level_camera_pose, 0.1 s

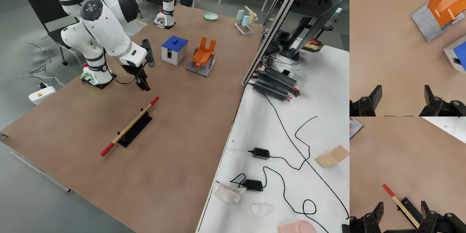R -96 514 545, 34 92 21, 28 12 -95, 70. L 326 451 1490, 1 100 -5, -86 -1 -51, 76. Camera 861, 5 82 58, 100 -7 0
R476628386534592521528512405070 L582613622501600495414499449076

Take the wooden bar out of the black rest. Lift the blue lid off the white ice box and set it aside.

R473635383538589526538511408071 L574616618502600495409500459077
